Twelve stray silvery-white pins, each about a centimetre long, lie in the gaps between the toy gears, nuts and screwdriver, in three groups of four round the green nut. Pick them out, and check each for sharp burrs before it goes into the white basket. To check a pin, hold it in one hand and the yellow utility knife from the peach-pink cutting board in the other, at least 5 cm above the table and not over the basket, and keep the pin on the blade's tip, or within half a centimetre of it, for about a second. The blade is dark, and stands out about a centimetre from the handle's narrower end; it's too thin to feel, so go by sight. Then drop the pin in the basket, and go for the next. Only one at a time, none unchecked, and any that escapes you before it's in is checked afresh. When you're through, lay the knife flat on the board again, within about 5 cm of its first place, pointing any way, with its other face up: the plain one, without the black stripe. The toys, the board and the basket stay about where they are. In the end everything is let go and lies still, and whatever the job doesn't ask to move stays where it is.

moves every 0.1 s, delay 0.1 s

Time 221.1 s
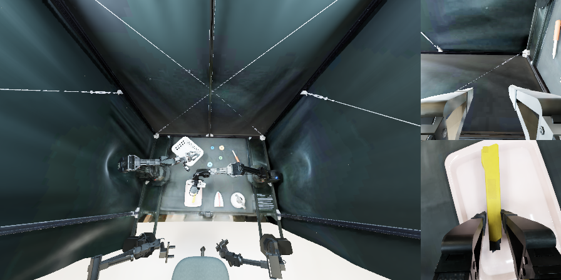C564 R470807270487581442402500522016 L481747342595498531498400499043

R497489503 L502504500
R497489503 L502504501
R497490503 L503503500
R497489503 L503503500
R497489503 L503503500
R497490503 L502504500
R497489503 L503503500
R497490503 L503503500
R497488503 L502503500
R497489502 L503503500
R497489503 L503504500
R497489503 L502504501
R497489503 L502503500
R497493503 L502503500
R497496504 L502504501
R497499504 L502504500
R497501504498501502490 L502504500
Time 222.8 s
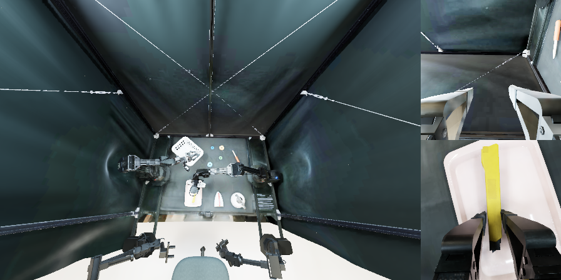C564 R470808270488581442402500521016 L481747342595498531498400499043

R497502505498501502490 L502504501
R498502505 L503503500
R499503504 L502504500
R499503505 L502504500
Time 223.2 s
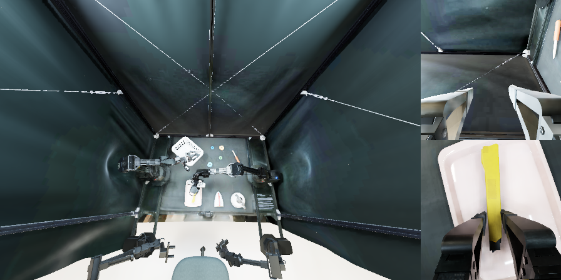C564 R470811270486580442402499522016 L481747342595498531498400499043

R499500504 L502504500
R499496504 L502504500
R499493503498500502520 L502504501
R499494503499500502520 L503504500
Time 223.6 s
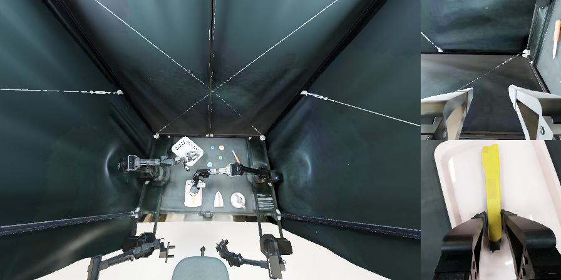C564 R470813270486580442402499522018 L481747342595498531498400499043

R499492504499500502515 L502504500
R499491504 L502504501
R499492505 L502504500
R499491504 L502504500
